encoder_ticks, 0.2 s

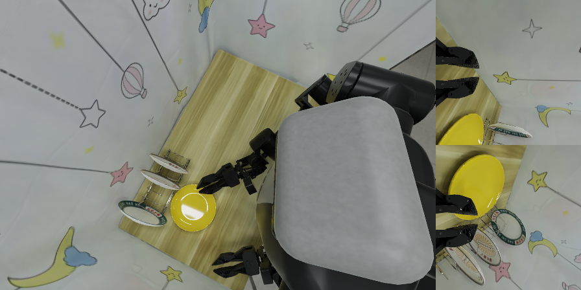R joints 3 -35 66 -110 24 5 -17, 263 108 90, 64 75 -18, 69 -44 57, 18. L joints 59 19 -23 -95 -2 -56 70, 82 344 91, 75 63 -19, 64 -77 1, 17. Camera 216 43 862, 7 -17 -98, -91 -42 0
2077,1648,2797,801,2323,2104,1852,18,2714,2269,1790,970,2026,1406,2844,17

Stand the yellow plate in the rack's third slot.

2051,1608,2826,758,2416,2155,1911,18,2714,2269,1790,970,2026,1406,2844,18
